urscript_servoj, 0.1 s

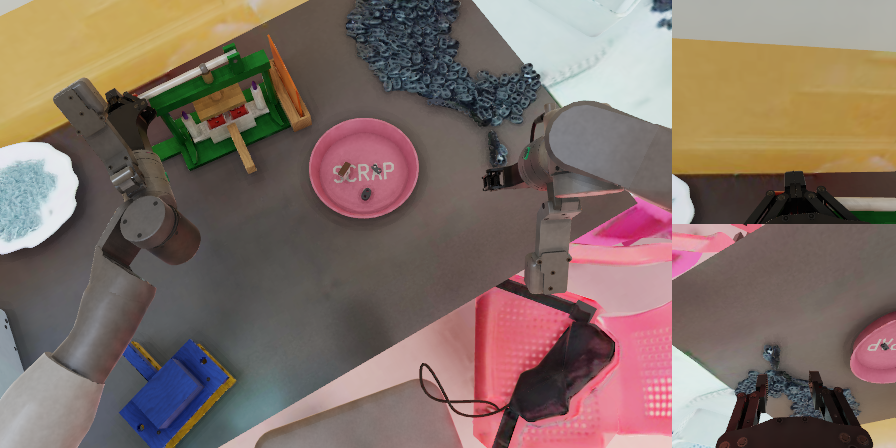R joints 119 75 -129 -116 -27 -29 64, 389 -332 132, 27 -8 -96, 25 97 -1, 39. L joints -51 24 64 -79 -69 0 54, 685 141 169, 97 12 -22, 16 -98 14, 0. Camera 168 -52 855, 32 -5 -95, -32 -95 -6
servoj([2.0833, 1.3039, -2.2529, -2.0316, -0.4661, -0.5079, 1.1083]) # right
rq_move(117) # right
servoj([-0.8838, 0.4144, 1.1101, -1.3731, -1.2123, 0.0077, 0.9463]) # left
rq_move(255) # left

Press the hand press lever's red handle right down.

rq_move(115) # right
servoj([-0.8669, 0.4045, 1.1224, -1.3564, -1.2101, 0.0007, 0.9409]) # left
